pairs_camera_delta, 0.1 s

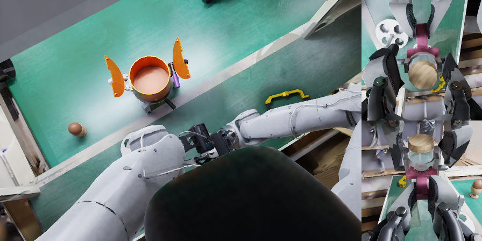R -4 107 776, -90 34 -28, -40 -90 18, 14. L -29 113 744, 6 18 98, 41 89 -19, 53. Camera 1037, 0 -19 -98

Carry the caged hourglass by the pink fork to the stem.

R: position x=+0 y=+0 z=+0 rotation rx=-0.1 ry=+0.0 rz=+0.0 grip=-11 | L: position x=+0 y=-1 z=+0 rotation rx=+0.5 ry=-0.1 rz=+0.0 grip=+13
